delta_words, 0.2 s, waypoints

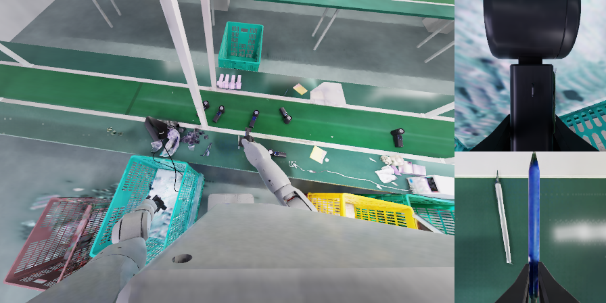R 147 895 384, 6 93 38, 99 0 -15, 8. L -532 1145 -68, -3 100 0, 57 2 82, 31. Base. Camera 991, 1 94 33, 100 -1 0

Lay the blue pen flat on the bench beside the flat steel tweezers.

R left 8 away 2 ccw 1 close 8 L left 3 down 9 away 11 tipaway 1 close 31 B500500500
